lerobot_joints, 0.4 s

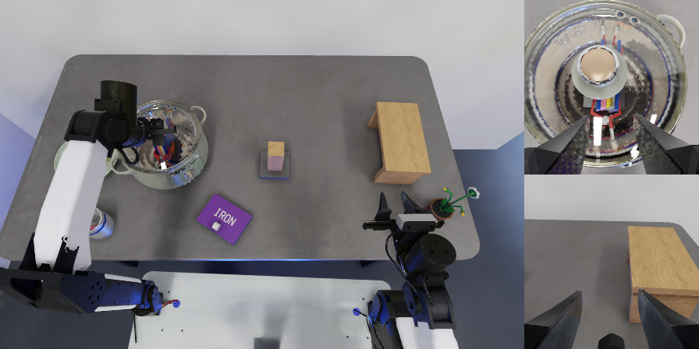R joints 3 18 21 -15 0 0, 249 -288 201, 96 3 -26, 4 -100 1, 44. L joints -3 87 90 -62 -5 -8, 373 299 235, 49 6 -87, 11 -99 -1, 35. Camera -2 10 855, 41 1 -91, 4 -100 0
{"right_j1.pos": 2.6, "right_j2.pos": 18.2, "right_j3.pos": 20.8, "right_j4.pos": -15.2, "right_j5.pos": 0.2, "right_j6.pos": -0.2, "right_grip.pos": 50, "left_j1.pos": -3.1, "left_j2.pos": 86.6, "left_j3.pos": 90.1, "left_j4.pos": -62.0, "left_j5.pos": -5.2, "left_j6.pos": -7.9, "left_grip.pos": 40}

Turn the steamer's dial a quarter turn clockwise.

{"right_j1.pos": 2.6, "right_j2.pos": 18.2, "right_j3.pos": 20.8, "right_j4.pos": -15.2, "right_j5.pos": 0.2, "right_j6.pos": -0.2, "right_grip.pos": 50, "left_j1.pos": -32.5, "left_j2.pos": 80.4, "left_j3.pos": 69.6, "left_j4.pos": -58.3, "left_j5.pos": -39.3, "left_j6.pos": -57.4, "left_grip.pos": 27}
